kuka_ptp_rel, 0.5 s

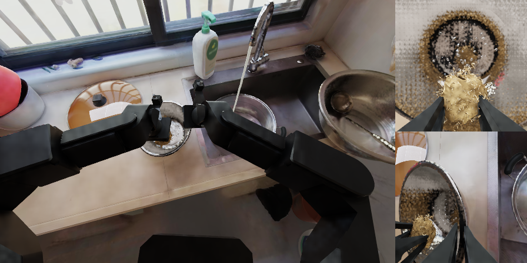R joints -83 18 78 -85 -105 -47 49, 566 20 304, 38 46 -80, 28 -88 -37, 8. L joints 94 -28 -95 92 112 60 -64, 511 109 273, 14 -11 -98, -6 -99 10, 39. Camera 247 -35 811, 47 4 -88, 4 -100 -2

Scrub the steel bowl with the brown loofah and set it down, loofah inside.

R: PTP_REL {A1 1.84, A2 0.66, A3 -0.86, A4 1.07, A5 -0.52, A6 1.22, A7 -1.03}
R: GRIP(0.0)
L: GRIP(20.3)
